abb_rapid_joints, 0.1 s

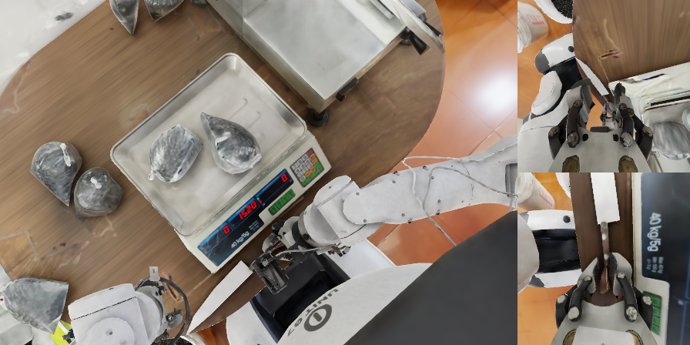R joints -77 -45 34 -126 -68 -23 56, 195 -19 14, 9 55 -83, 100 -5 7, 18. L joints -14 -31 27 -132 -153 34 64, 260 199 132, 0 0 -100, 94 -35 0, 38. Camera 225 -1 875, 14 -12 -98, -65 -76 0
T_ROB_R: MoveAbsJ [-77.4,-45.4,34.1,-125.7,-68.3,-23.3,55.9], vmax, fine, tool0;
T_ROB_R: g_MoveTo 18.0;
T_ROB_L: MoveAbsJ [-14.3,-31.3,26.6,-131.6,-152.7,34.3,64.0], vmax, fine, tool0;
T_ROB_L: g_MoveTo 38.2;

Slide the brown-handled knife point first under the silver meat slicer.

T_ROB_R: MoveAbsJ [-77.5,-45.1,34.2,-126.0,-68.2,-23.3,56.0], vmax, fine, tool0;
T_ROB_R: g_MoveTo 0.3;
T_ROB_L: g_MoveTo 38.4;
